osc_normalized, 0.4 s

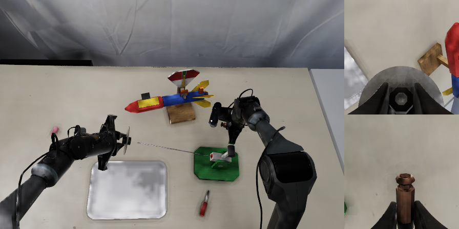R 423 -268 62, 20 -6 -98, 95 -25 20, 17. L 328 120 154, 46 -42 -78, 79 -20 58, 23. Camera -4 -3 926, 48 -5 -88, -2 -100 4

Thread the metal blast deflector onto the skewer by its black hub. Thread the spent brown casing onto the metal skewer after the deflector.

[0.004, 0.112, 0.322, -0.108, -0.100, 0.124, 1.00, 0.018, -0.026, 0.005, 0.002, 0.000, -0.007, 1.00]
